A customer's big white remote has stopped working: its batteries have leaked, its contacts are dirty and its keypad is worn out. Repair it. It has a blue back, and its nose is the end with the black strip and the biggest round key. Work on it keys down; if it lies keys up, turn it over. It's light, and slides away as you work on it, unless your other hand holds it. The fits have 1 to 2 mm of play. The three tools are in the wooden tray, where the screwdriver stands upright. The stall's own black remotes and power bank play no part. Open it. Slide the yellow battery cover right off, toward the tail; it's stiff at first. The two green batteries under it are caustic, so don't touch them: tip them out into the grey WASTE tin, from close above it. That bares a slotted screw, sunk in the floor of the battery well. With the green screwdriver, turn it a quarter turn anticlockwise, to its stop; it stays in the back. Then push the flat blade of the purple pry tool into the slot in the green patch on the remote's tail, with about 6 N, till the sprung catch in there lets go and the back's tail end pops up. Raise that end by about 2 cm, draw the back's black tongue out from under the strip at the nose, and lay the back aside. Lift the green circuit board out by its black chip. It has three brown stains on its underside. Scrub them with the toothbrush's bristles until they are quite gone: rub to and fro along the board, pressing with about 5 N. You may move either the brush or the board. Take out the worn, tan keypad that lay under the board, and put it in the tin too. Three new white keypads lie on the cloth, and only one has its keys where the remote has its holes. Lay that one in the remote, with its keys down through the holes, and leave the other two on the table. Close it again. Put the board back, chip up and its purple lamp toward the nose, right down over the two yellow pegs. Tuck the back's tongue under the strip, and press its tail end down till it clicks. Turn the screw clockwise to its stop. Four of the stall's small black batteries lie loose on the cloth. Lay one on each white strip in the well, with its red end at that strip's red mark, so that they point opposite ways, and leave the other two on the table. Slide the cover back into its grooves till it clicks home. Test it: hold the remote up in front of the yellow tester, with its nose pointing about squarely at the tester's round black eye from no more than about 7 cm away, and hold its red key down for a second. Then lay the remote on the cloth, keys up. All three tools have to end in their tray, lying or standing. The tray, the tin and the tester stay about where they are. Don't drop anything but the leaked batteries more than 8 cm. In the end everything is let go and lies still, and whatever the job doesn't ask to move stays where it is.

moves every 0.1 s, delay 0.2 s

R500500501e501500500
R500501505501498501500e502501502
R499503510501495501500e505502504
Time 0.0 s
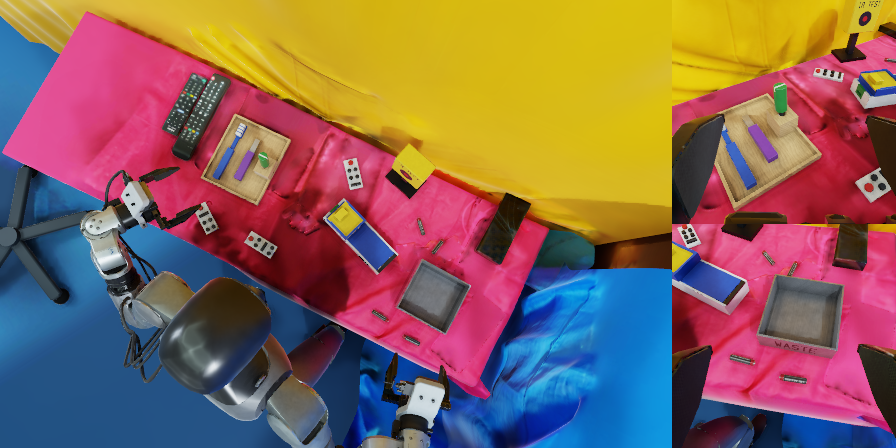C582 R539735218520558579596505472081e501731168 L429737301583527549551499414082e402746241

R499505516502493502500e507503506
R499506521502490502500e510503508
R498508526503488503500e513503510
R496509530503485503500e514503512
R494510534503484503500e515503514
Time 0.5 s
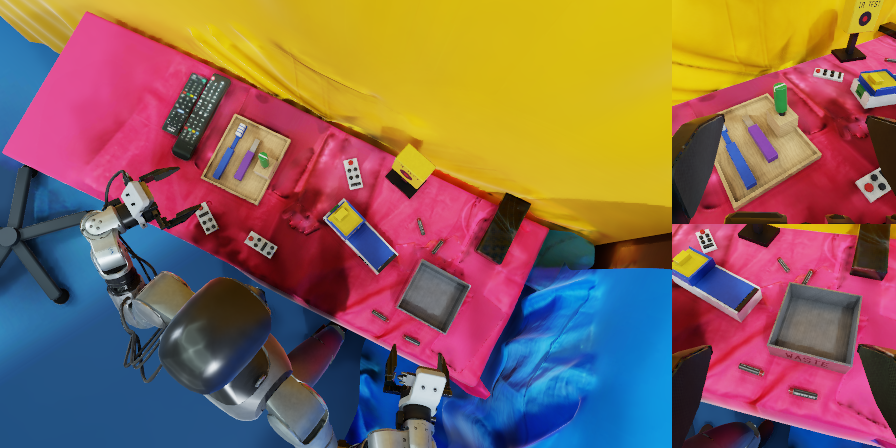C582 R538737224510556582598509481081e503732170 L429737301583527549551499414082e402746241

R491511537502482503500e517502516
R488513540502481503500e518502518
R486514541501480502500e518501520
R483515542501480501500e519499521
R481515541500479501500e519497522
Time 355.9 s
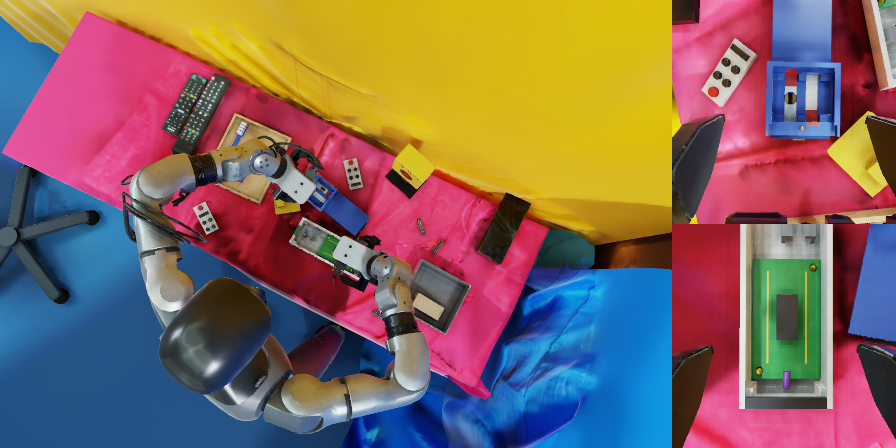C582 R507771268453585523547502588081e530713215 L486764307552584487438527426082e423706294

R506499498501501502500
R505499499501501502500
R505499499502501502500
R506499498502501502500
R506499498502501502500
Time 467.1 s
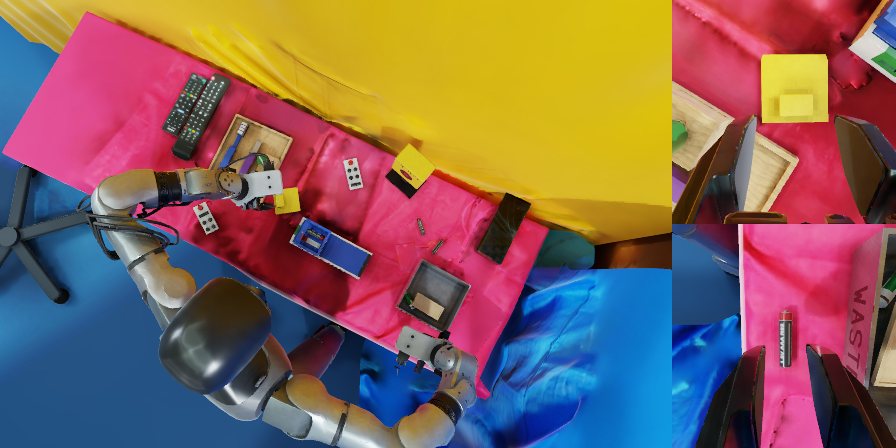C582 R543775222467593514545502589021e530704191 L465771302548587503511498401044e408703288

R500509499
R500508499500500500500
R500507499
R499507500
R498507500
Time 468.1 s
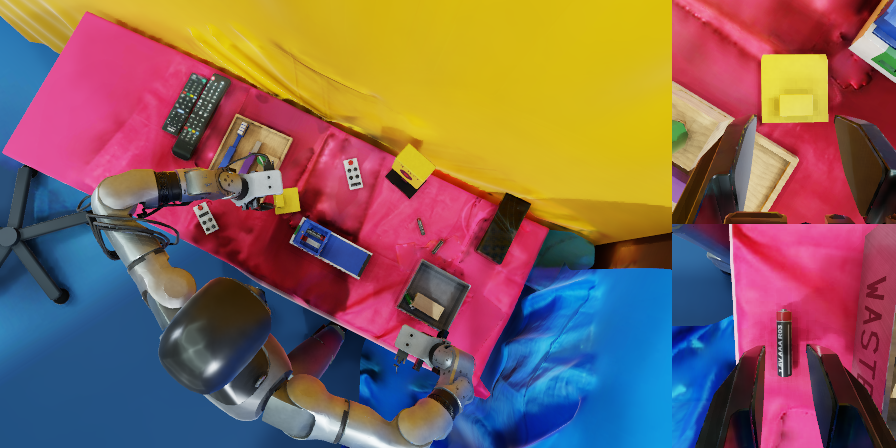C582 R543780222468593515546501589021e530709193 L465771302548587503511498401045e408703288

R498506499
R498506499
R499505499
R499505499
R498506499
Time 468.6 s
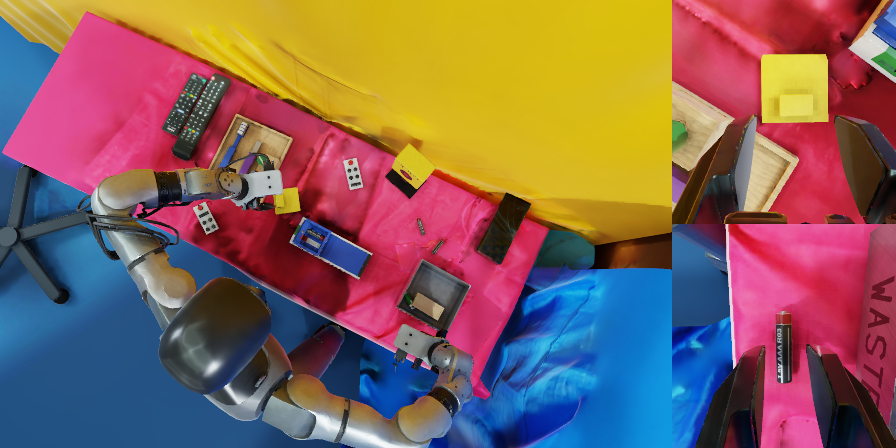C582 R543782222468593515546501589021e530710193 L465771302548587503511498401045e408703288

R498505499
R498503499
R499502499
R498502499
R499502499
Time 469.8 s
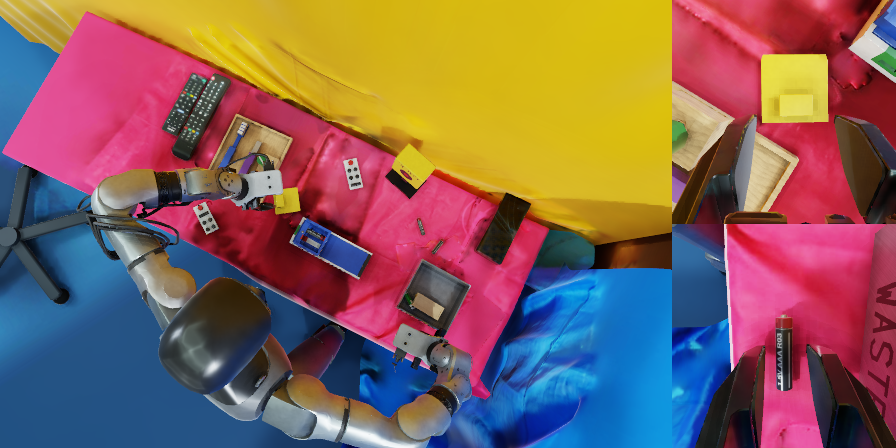C582 R543783222468593515546501589021e530711194 L465771302548587503511498401045e408703288

R499501499
R499501499
R499501499
R499501499
R499501499
R499501499
R500501499
R500501499
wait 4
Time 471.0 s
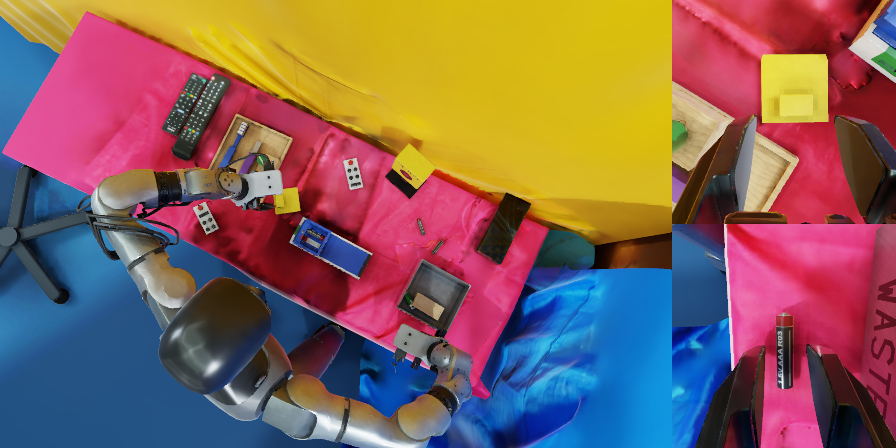C582 R543784222468593515546501589021e530711194 L465771302548587503511498401045e408703288

R499501500500500500478
R499501500500500500478
R499500500500500500490
R500500499500500500491
R500500499500500500491
hold
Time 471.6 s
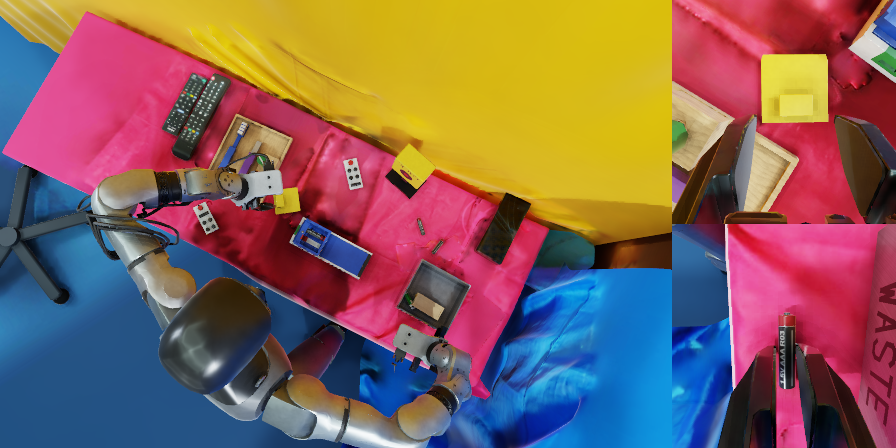C582 R543784222468593515546501589009e530711194 L465771302548587503511498401045e408703288

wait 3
R501485499
R501469499
R499458502
R496456506
R497471506
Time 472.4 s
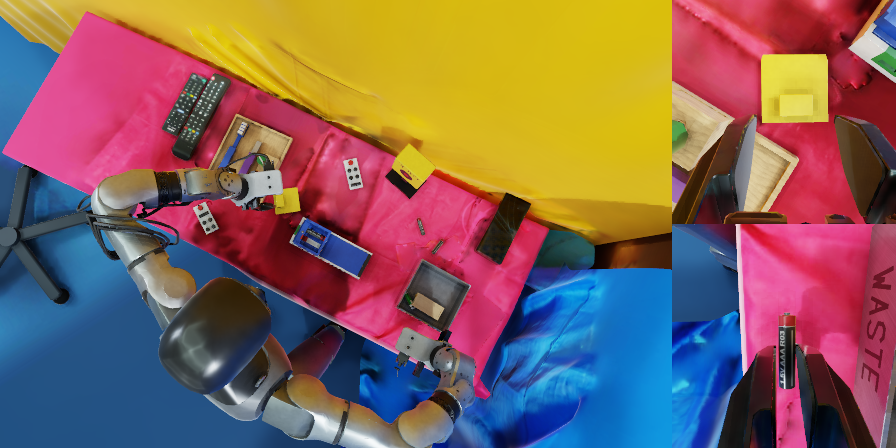C582 R544776221469594514546502589009e530706191 L465771302548587503511498401045e408703288

R497486505
R498496505
R500497504
R501497504
R501497504
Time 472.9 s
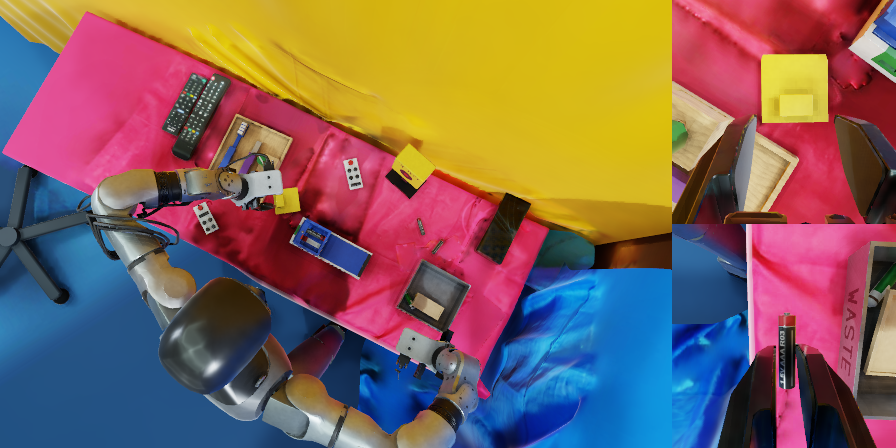C582 R542769221467594514545503589009e529700189 L465771302548587503511498401045e408703288

R501497504
R501497504
R501497504
R501497504
R501497503
R501498502
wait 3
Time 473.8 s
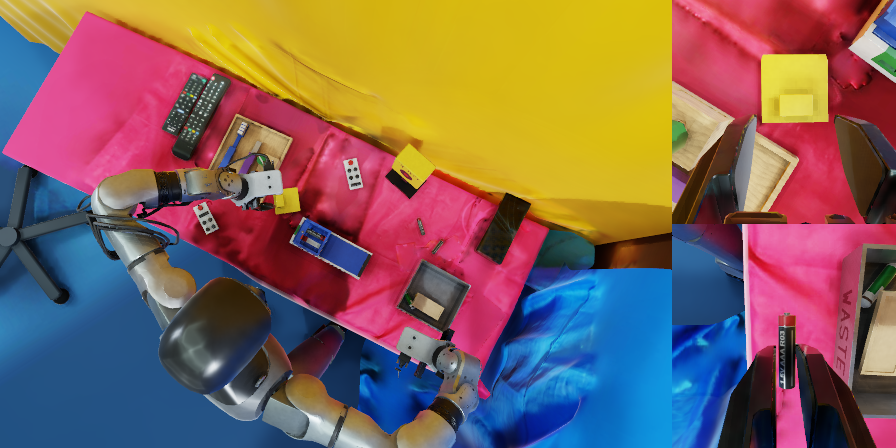C582 R543769222468593515546502589009e529699189 L465771302548587503511498401045e408703288

R486487514499500500491
R472474528
R459466537498500500491
R455467538496501501491
R456467537496502501491
R456467537496502500491
R467477526497501500491
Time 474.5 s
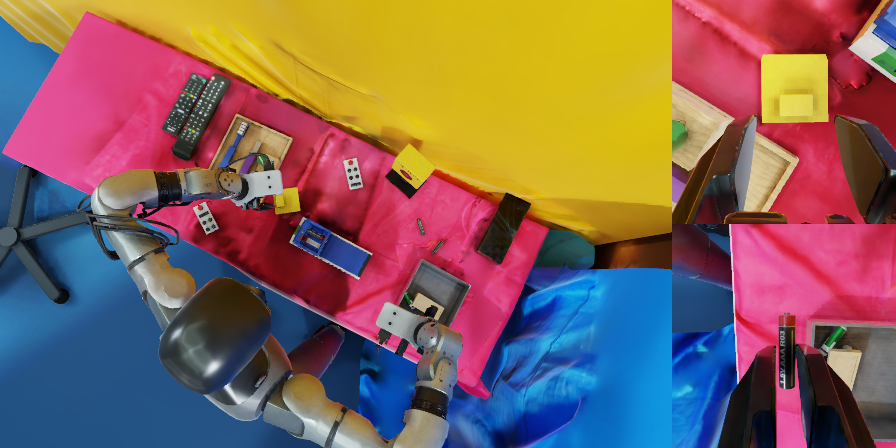C582 R531756235469594514546502589009e528694189 L465771302548587503511498401045e408703288

R478486515497501500491
R488493509
R488492511
R488492512
R488492512
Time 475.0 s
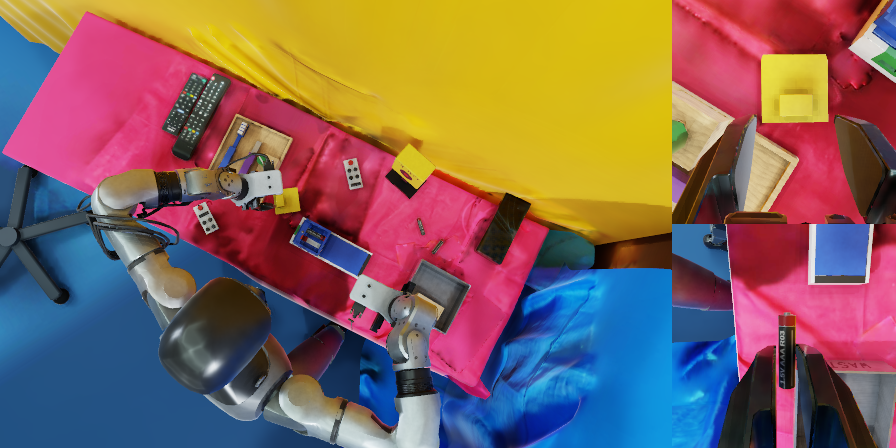C582 R520747245469595511548505587009e530693196 L465771302548587503511498401045e408703288

R488493512499499500491
R489493510
R489498511
R489503511
R488506513
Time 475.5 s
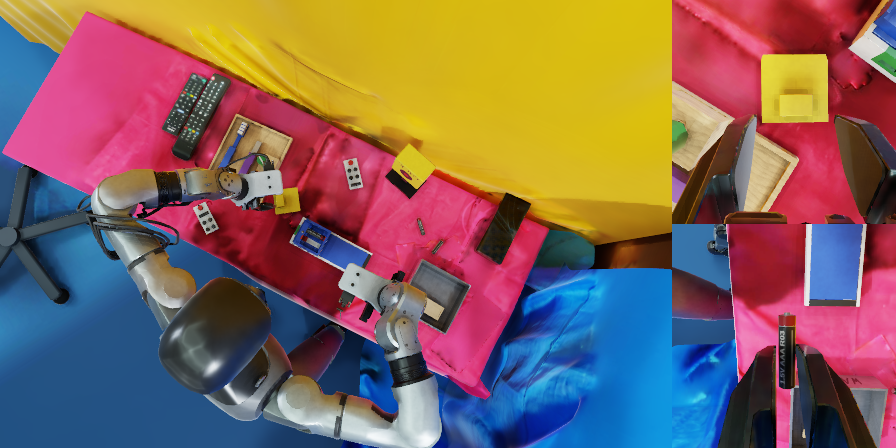C582 R515744249469595509548507588009e531694201 L465771302548587503511498401045e408703288

R489506513500500498491
R489507512
R489508512
R489508511
R490507511
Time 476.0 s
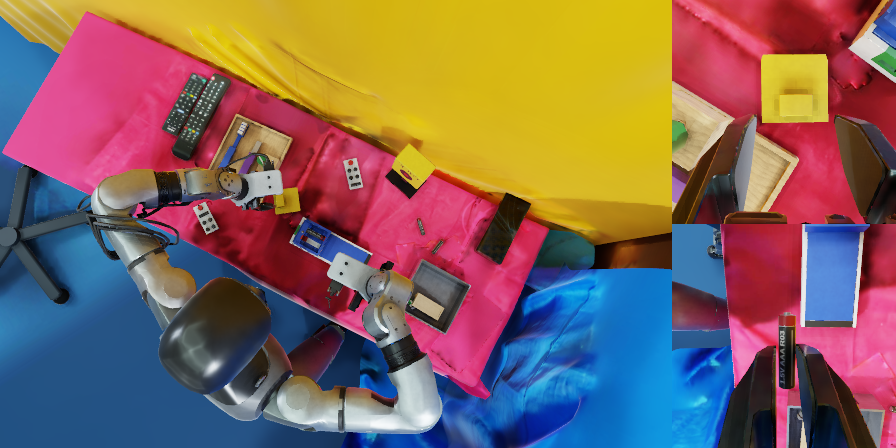C582 R510747254469595508548508587009e532696208 L465771302548587503511498401045e408703288

R492507511
R492508512500500499491
R491509512
R491509512
R491509512
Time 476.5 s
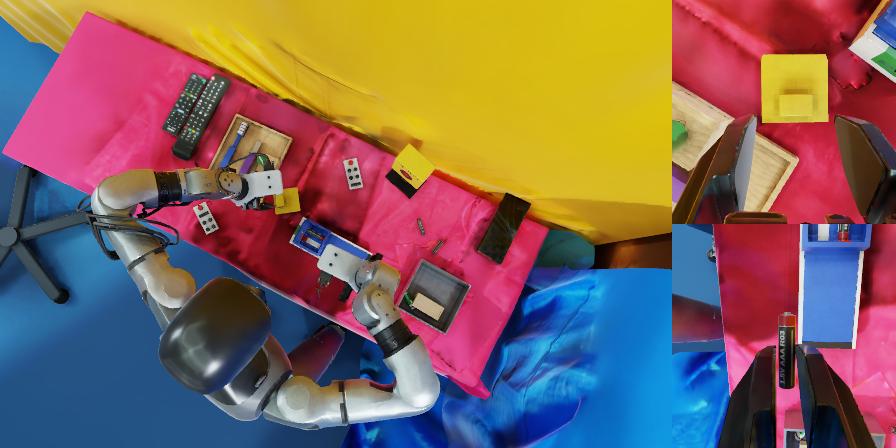C582 R505750258469595507548509587009e531699215 L465771302548587503511498401045e408703288

R490510512500500499491
R490510512
R491510511
R491510511
R491510511500500498491
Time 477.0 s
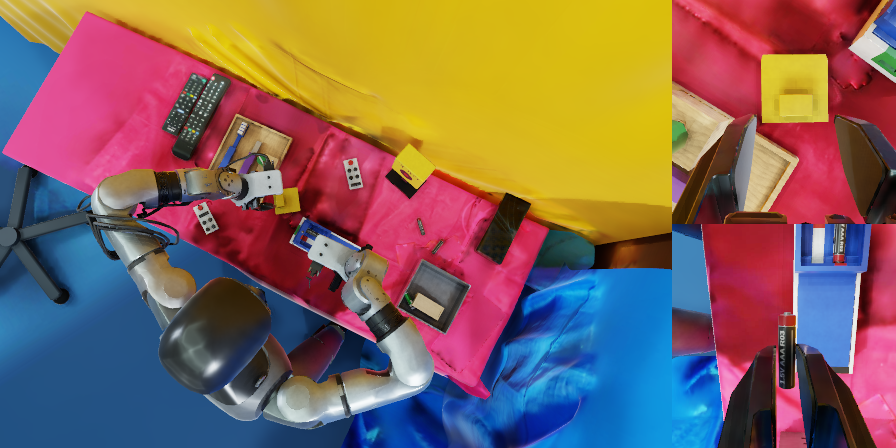C582 R500755262469595507548510587009e529702222 L465771302548587503511498401045e408703288

R490510511
R491510511
R491510512
R491510512
R491510513500499498491
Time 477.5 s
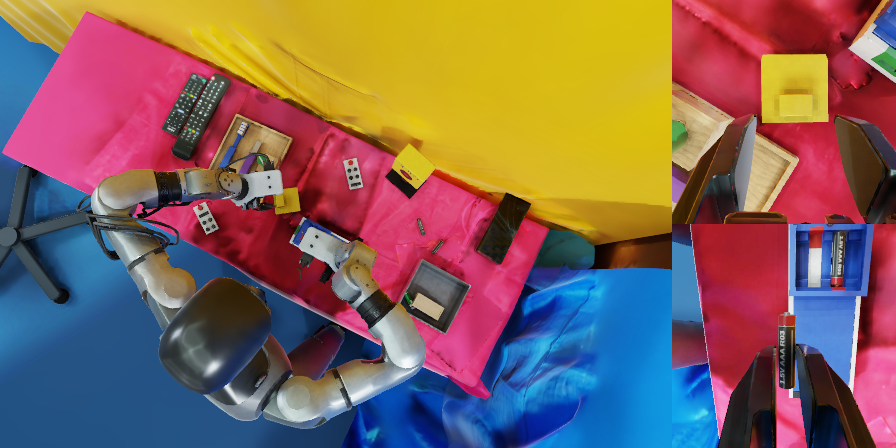C582 R496759266469595505549511587009e527705227 L465771302548587503511498401045e408703288

R491509512
R495506509
R496504509
R494505509
R492506510
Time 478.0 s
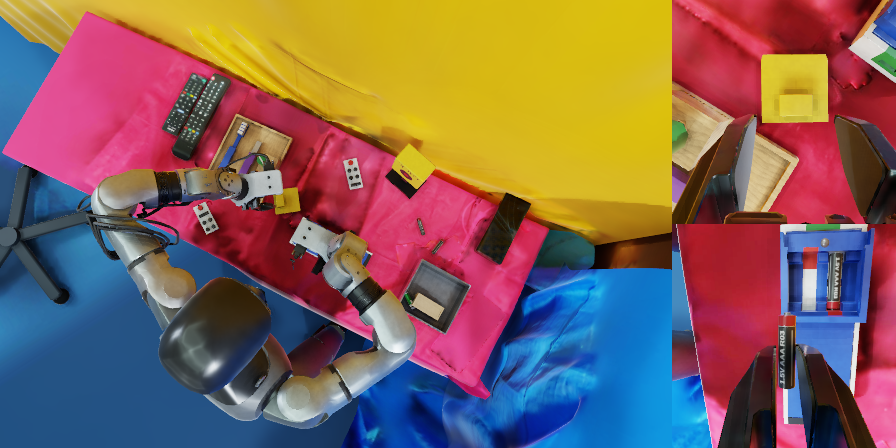C582 R493763269469595504549512586009e524708232 L465771302548587503511498401045e408703288

R494506510
R495506509
R494505508
R494504507
R494504507
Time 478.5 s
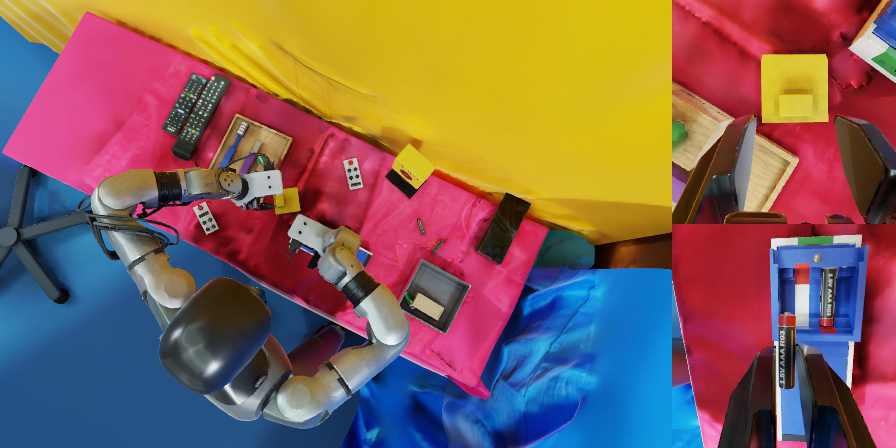C582 R491765272470595504550512586009e521709235 L465771302548587503511498401045e408703288

R495504506501499499491
R495503506
R495503506
R495503506
R495502506
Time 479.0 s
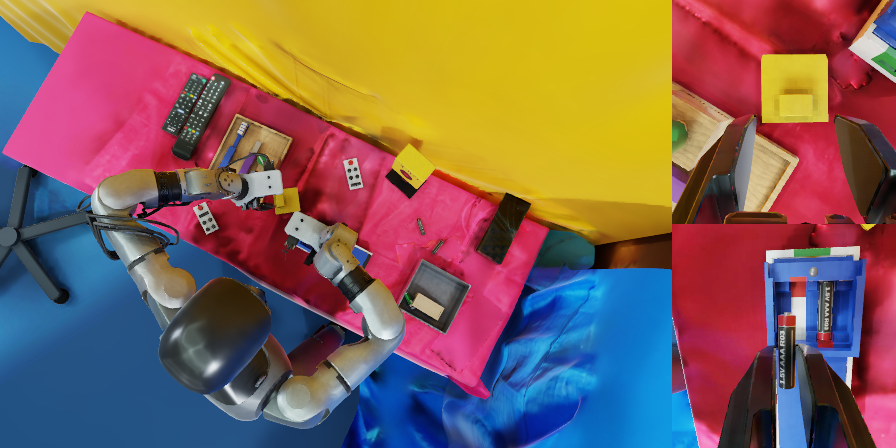C582 R489767274470595504550513585009e520711237 L465771302548587503511498401045e408703288

R496502505
R495502505
R495503505
R495503505
R496503505
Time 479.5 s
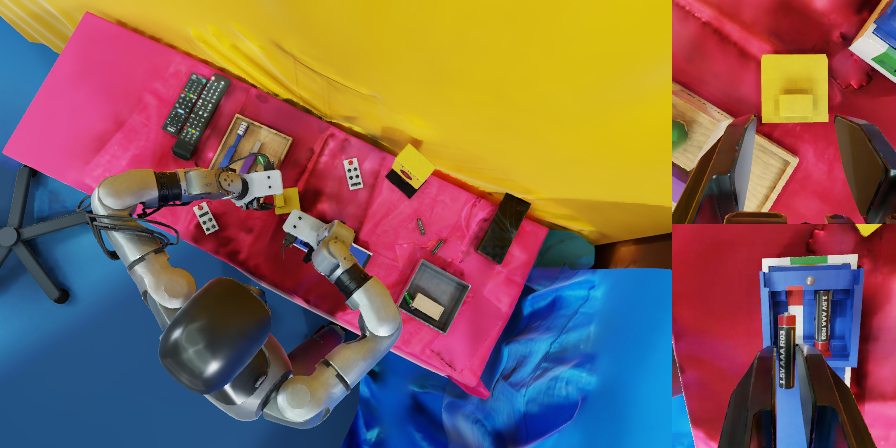C582 R488768275470595504551513585009e518711238 L465771302548587503511498401045e408703288

R495502505
R495502505
R495502505
R496501504
R497501503
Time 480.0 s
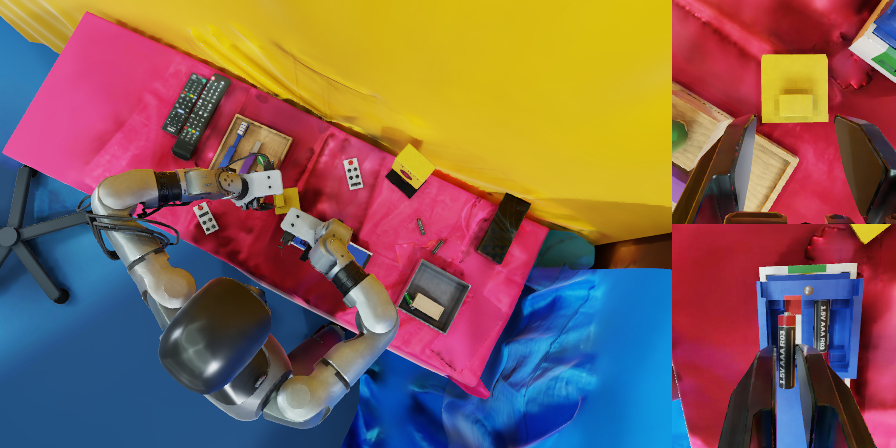C582 R487769276470595504551513585009e517712239 L465771302548587503511498401045e408703288

R498500503
R498500503
R497500503
R497500503
R497500502
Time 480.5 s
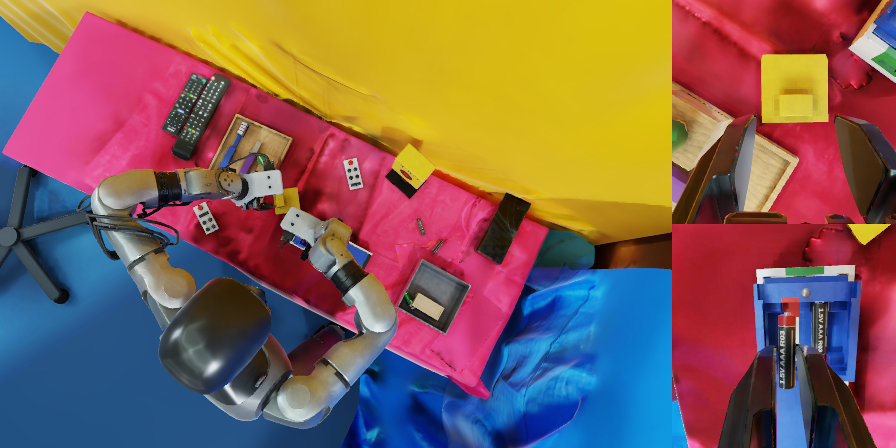C582 R487769276470595504551512585009e517712239 L465771302548587503511498401045e408703288

R497500502
R497499502
R497499502
R497499502
R497499502
R497499502
R499499502
R499500502
hold
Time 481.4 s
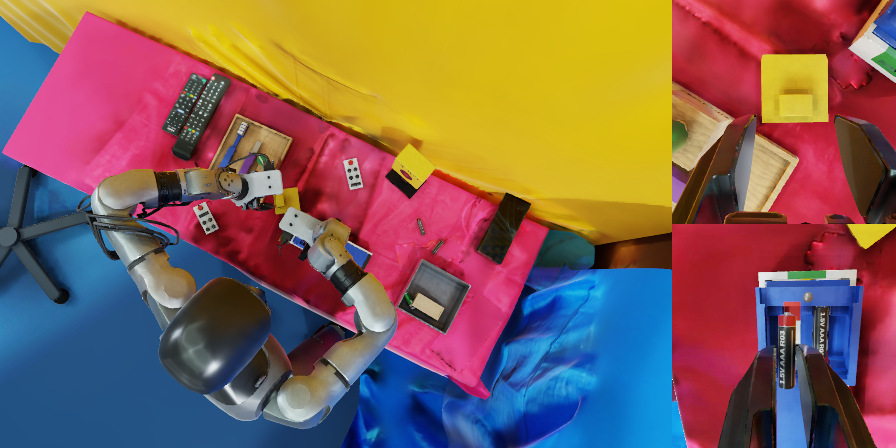C582 R486769276470595504550512586009e516713239 L465771302548587503511498401045e408703288

hold
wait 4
R500501501500500502491
R500502501501501503491
R500504500502501505491
R501504500502502505491
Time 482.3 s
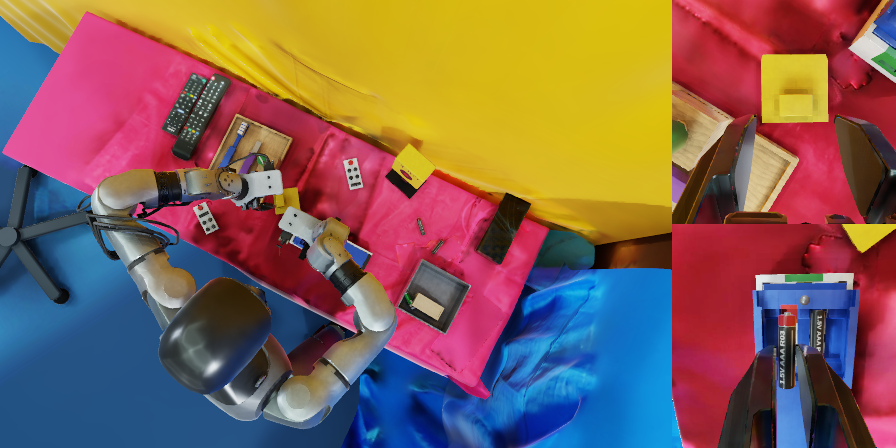C582 R486770277470595505549511586009e516713239 L465771302548587503511498401045e408703288

R500503501502501506491
R499502501502501505491
R501503501501501503491
R500503501
R500503501
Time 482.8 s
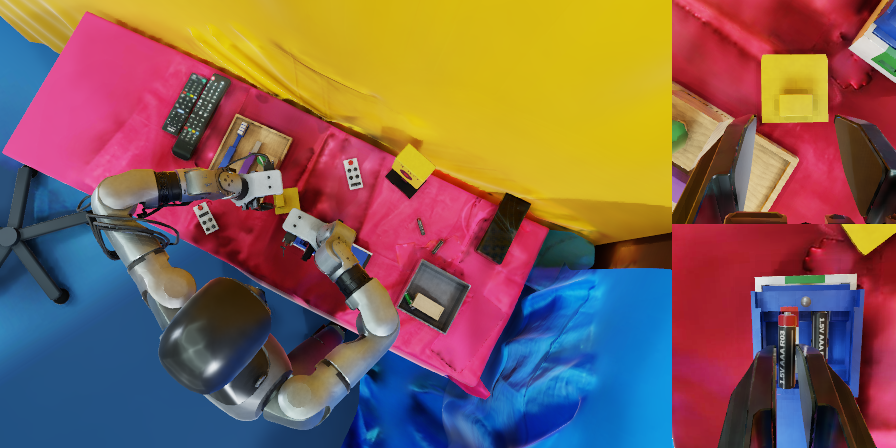C582 R486772277464593507549513586009e518715237 L465771302548587503511498401045e408703288

R499505499
R499505499
R499504499
R499502499
R500501498
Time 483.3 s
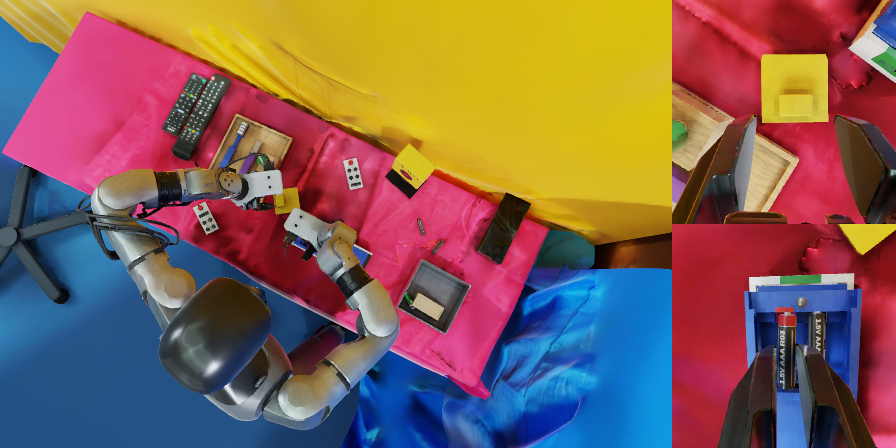C582 R486773277464593508550512586009e518716237 L465771302548587503511498401045e408703288

R499501498
R499501498
R499501498
R499501498
R499501498
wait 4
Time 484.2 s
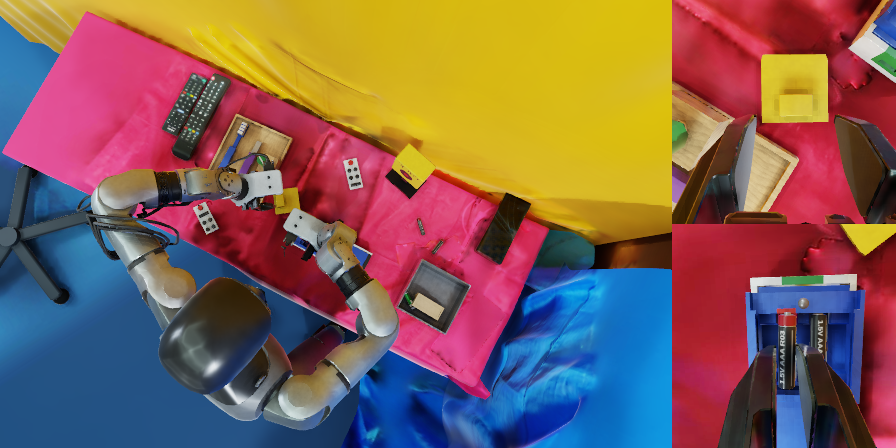C582 R486773277463593508550513586009e518716236 L465771302548587503511498401045e408703288

hold
R501500499
R500501499
R500500500
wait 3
R500500501
R499500501499501500491
R499502501
R499503500
R500502500
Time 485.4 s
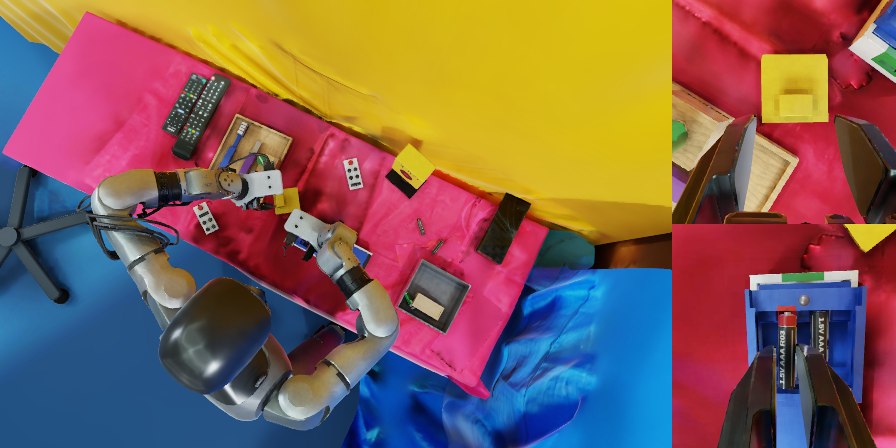C582 R486774277464593507551513585009e518716236 L465771302548587503511498401045e408703288

R499504500
R499505500
R499504500
R500504500
R500504500
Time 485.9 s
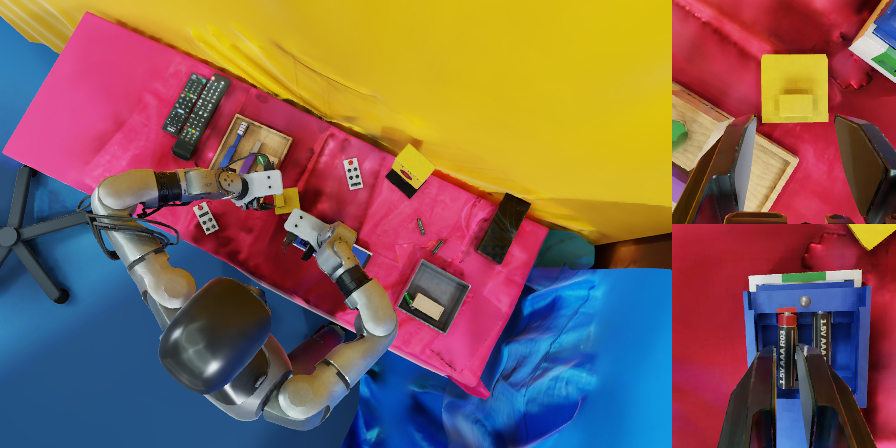C582 R486775277463593507551514585009e517717237 L465771302548587503511498401045e408703288

R500504500
R499503500
hold
hold
hold
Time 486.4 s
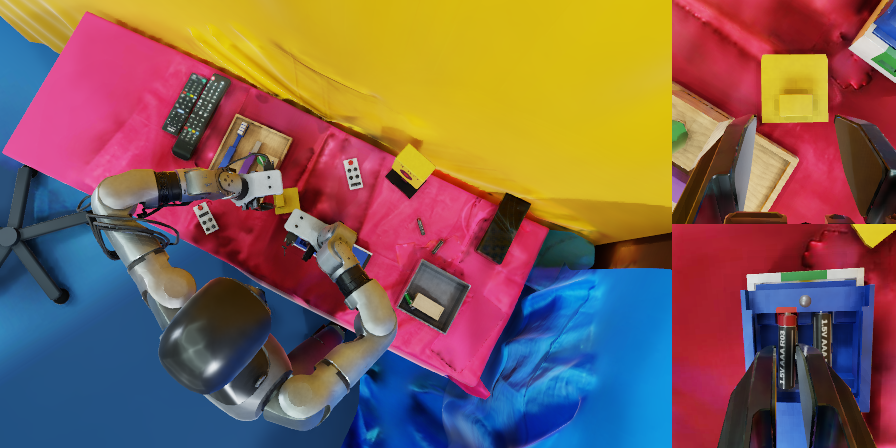C582 R486776277463593507551514585009e517718237 L465771302548587503511498401045e408703288

R500501500500499500514
R500500500500499500505
hold
hold
hold
hold
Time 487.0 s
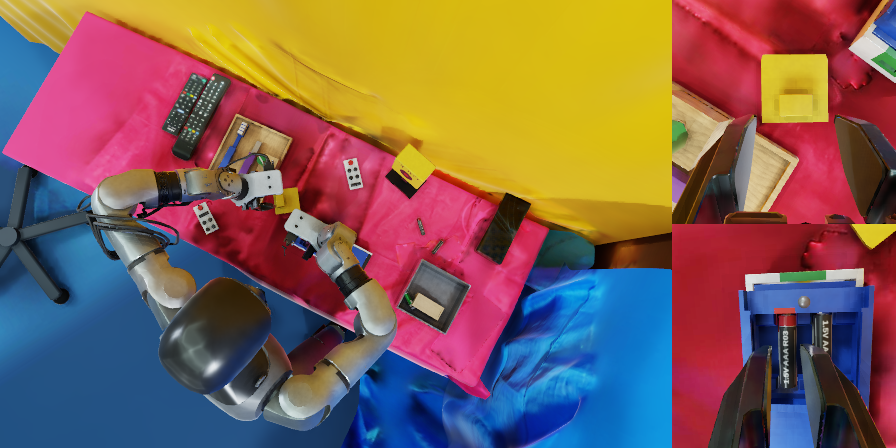C582 R486776277463593507551513585014e517718237 L465771302548587503511498401045e408703288

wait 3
R500496500
R500493500
R500490500
R501489501
R500472501
R500456500
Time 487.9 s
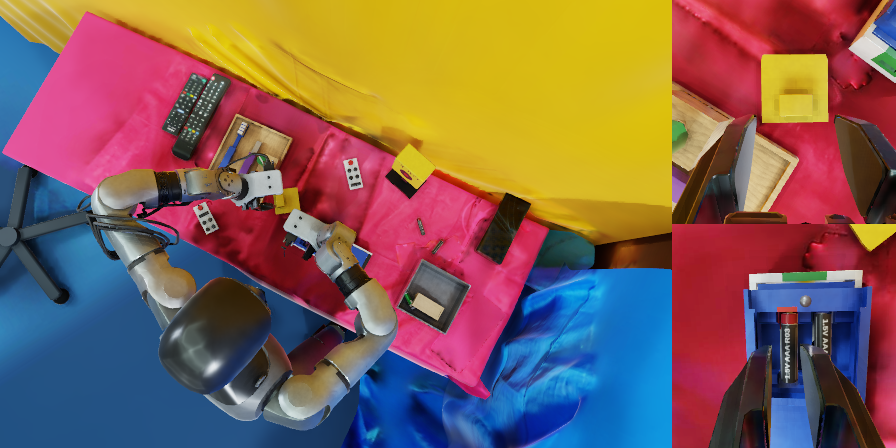C582 R486774277464593507550513586014e517716237 L465771302548587503511498401045e408703288

R499464499
R498483498
R498497498
R500498500
R500498501
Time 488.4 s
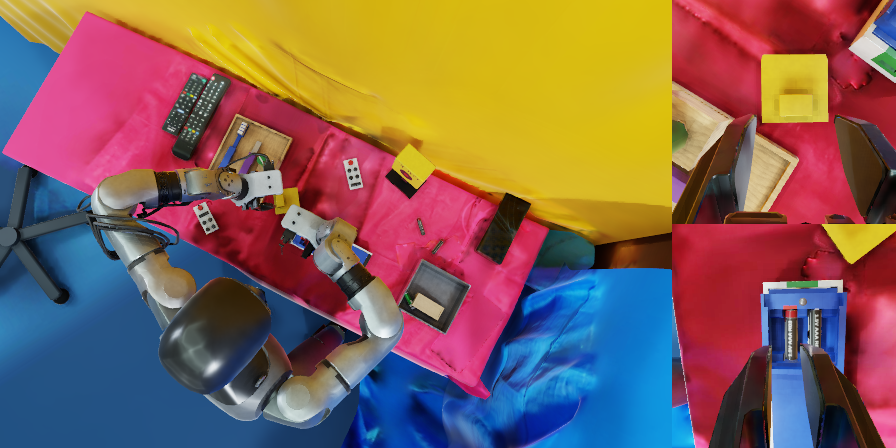C582 R486763277464593507550513586014e519710237 L465771302548587503511498401045e408703288

R501498501
R501498501
R500498501
R500498501
R501498501
R501498501
R501498501
R500498501
R500498501
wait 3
R501499501500501500540
R500500500500501500540
R501500500500500500540
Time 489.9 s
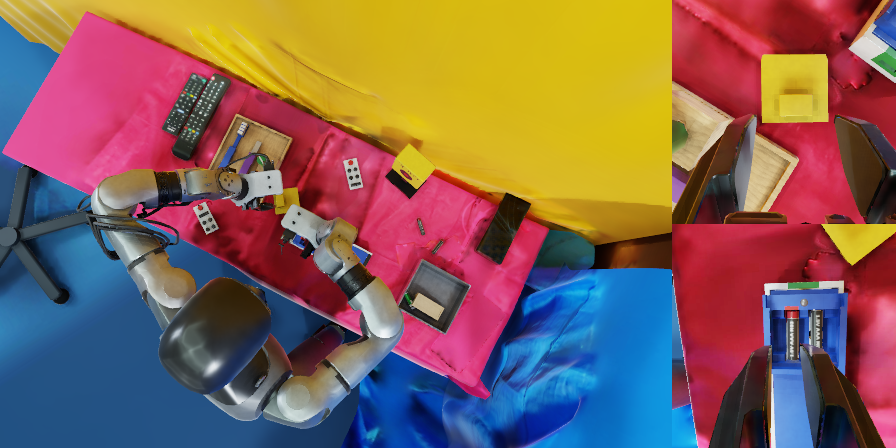C582 R486763277464593507550513586020e519710237 L465771302548587503511498401045e408703288

R500500501500500500535
R500500501500500500522
R500500500500500500509
hold
hold
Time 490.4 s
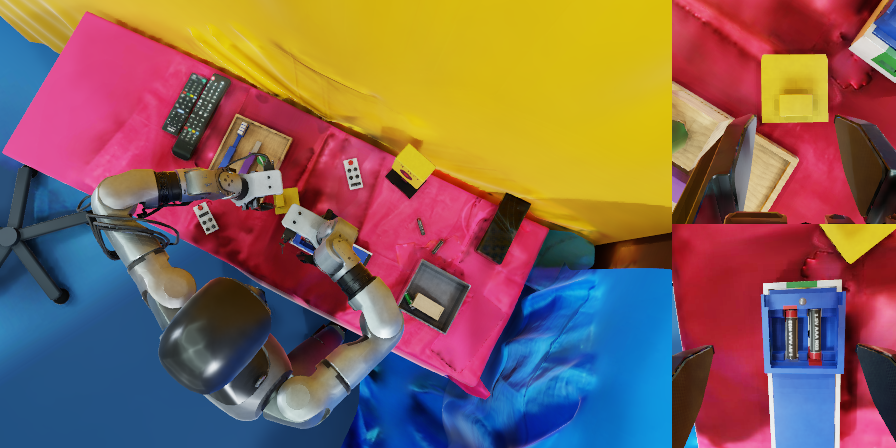C582 R486763277464593507551513585080e519710237 L465771302548587503511498401045e408703288

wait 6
R501500501e501501499
R503501502502500503500e503503496
R507503504504501506500e507506490
R512505505506502509500e511509484
R516505505507502510500e512512480
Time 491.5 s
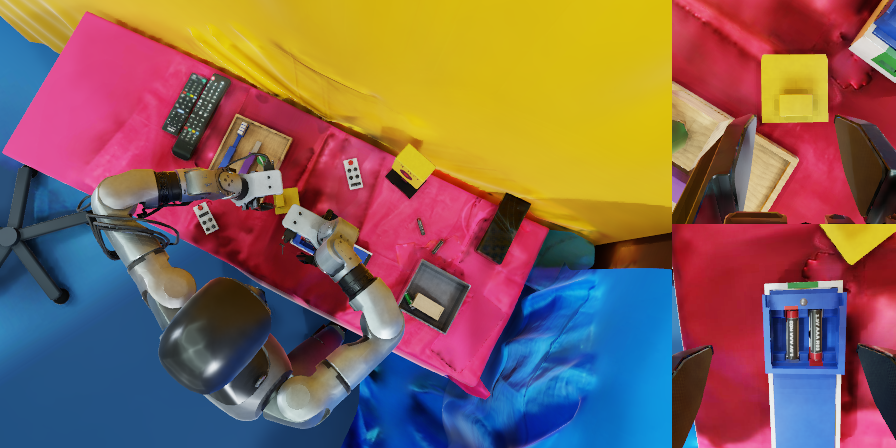C582 R486763277462592508550514585080e520711236 L465771302548587503511498401045e408703288

R522506504509501511500e513513476
R526506501510500510500e513512473
R530507496511500508500e513511470
R531507490511499506500e511510468
R532508485510498504500e509508468
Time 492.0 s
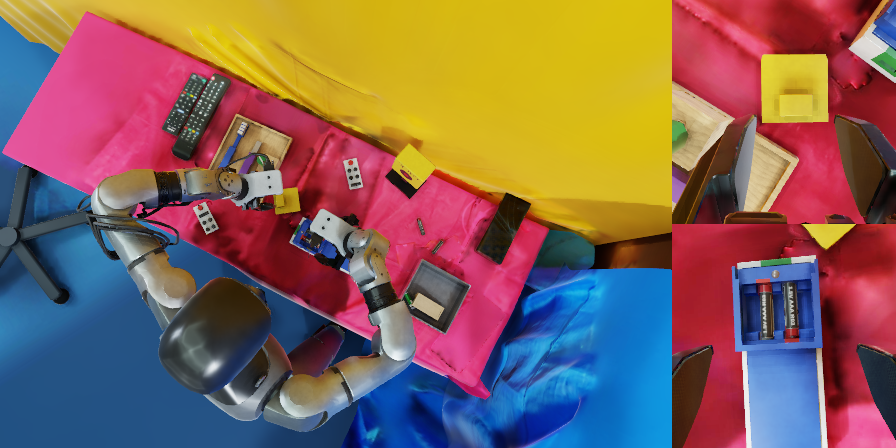C582 R496766277449584519552513584080e525715226 L465771302548587503511498401045e408703288

R530507482509497502500e507506470
R527507479507497500500e505504473
R523506479506497499500e504502477
R517504482504497499500e502501482
R510503488503497500500e501501489
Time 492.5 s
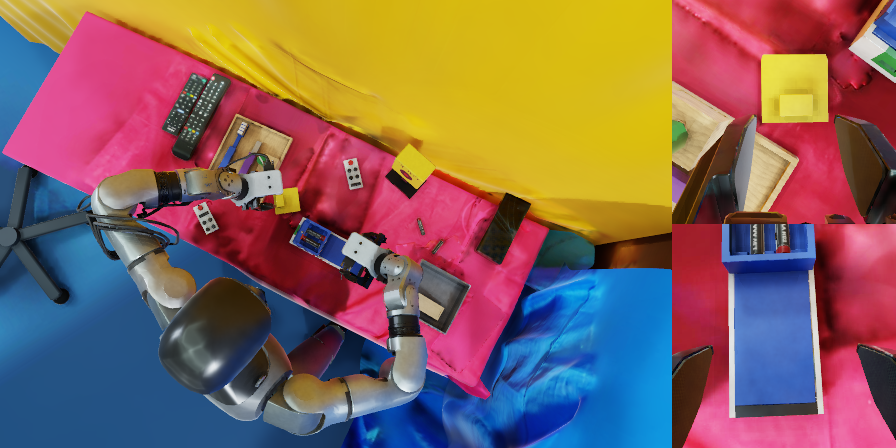C582 R509770269445579528551505586080e529718213 L465771302548587503511498401045e408703288

R505502494e500501495
R502501497
R501501497
R500502497
R500502497
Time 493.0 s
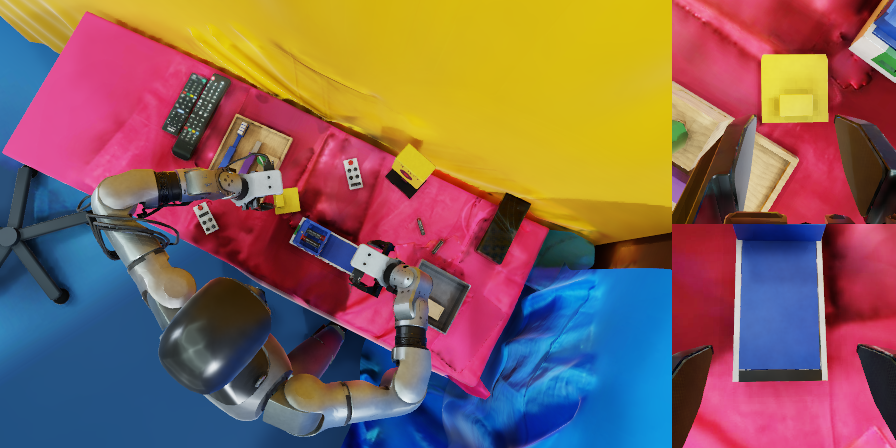C582 R513771266445578529548501588080e530719209 L465771302548587503511498401045e408703288

R500502497
R500502497
R500502497
R500502497
R500502497
R500501498
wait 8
R499504501
R497508502499500499500
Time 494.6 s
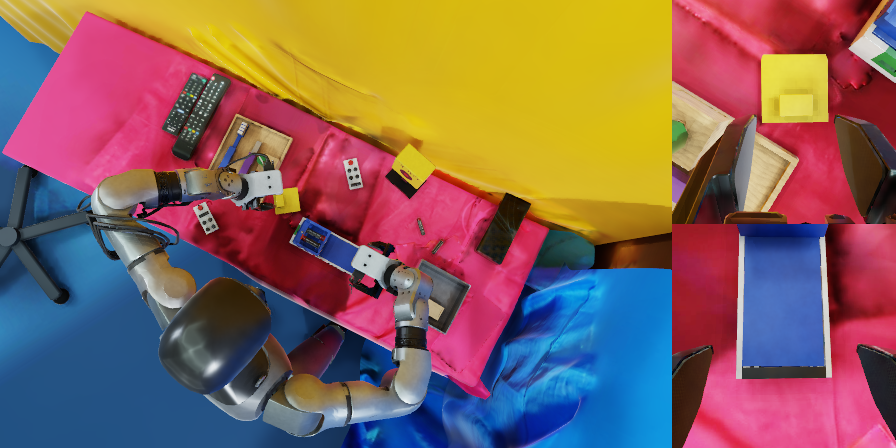C582 R513772266445578529548502588080e529719209 L465771302548587503511498401045e408703288

R496511502
R496513501
R497512501
R497511501
R496510501499500499500
R496509501
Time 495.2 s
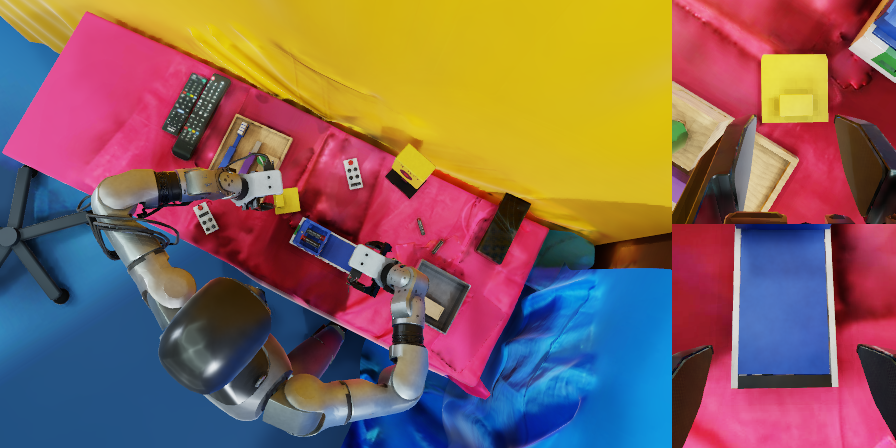C582 R512775266445579528548502588080e529721210 L465771302548587503511498401045e408703288

R497507501
R498507500
R498507500
R497508500
R497507500
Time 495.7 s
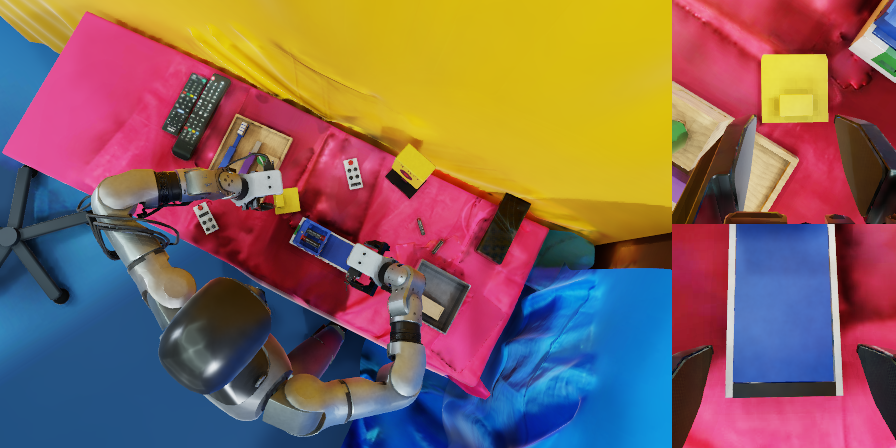C582 R511777267446580528548502587080e528722211 L465771302548587503511498401045e408703288

R498507500
R498507500
R497507500
R497507500
R497507500
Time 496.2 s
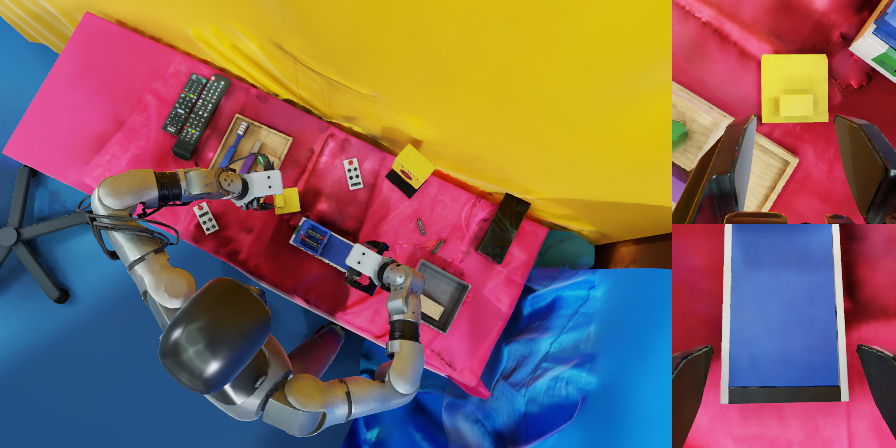C582 R511780267446580528549502587080e527723212 L465771302548587503511498401045e408703288

R497507500
R497507500
R497506500
R498505500
R498504500
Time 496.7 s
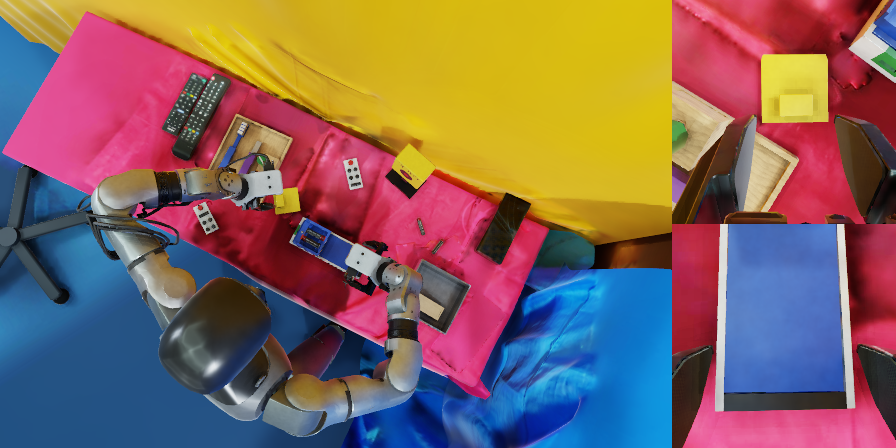C582 R511781267446580528549502587080e527724212 L465771302548587503511498401045e408703288

R498503499
R497502499
R497502499
R497502499
R498502499
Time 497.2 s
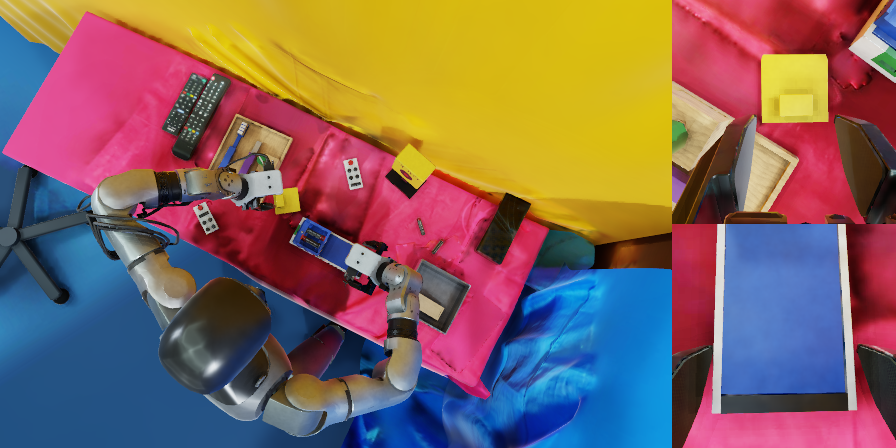C582 R511782267446579528548502587080e527724213 L465771302548587503511498401045e408703288

R498502499
R499502499
R499502499
R499503499
R499503499
R499502499
R498502499
R498502499
R498502499
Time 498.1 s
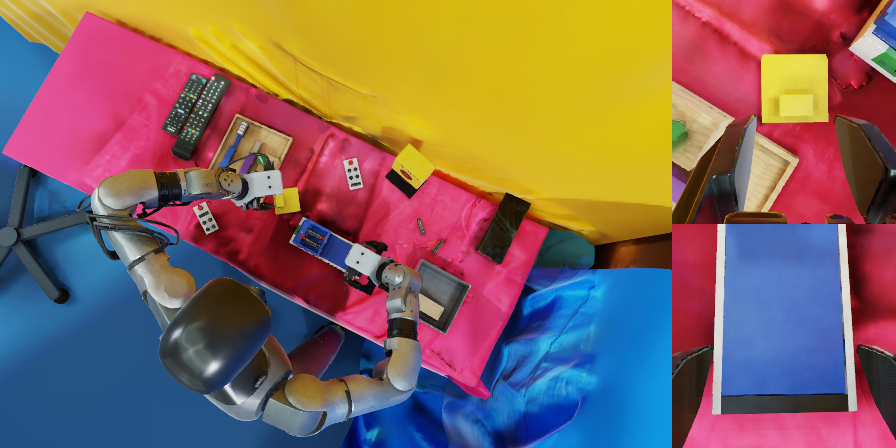C582 R511782267446580528549502587080e527724213 L465771302548587503511498401045e408703288

R498502499
R498502499
R498502500
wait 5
R500500500500500500460
R500500500500500500460
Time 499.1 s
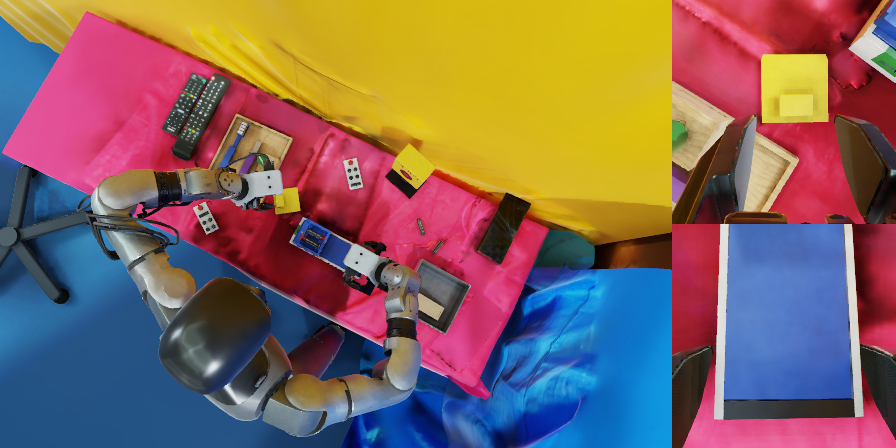C582 R510783267446580528548502588080e526725213 L465771302548587503511498401045e408703288

R500499500500500500460
R500500500500500500460
R500500500500500500460
R500499500500500500460
hold
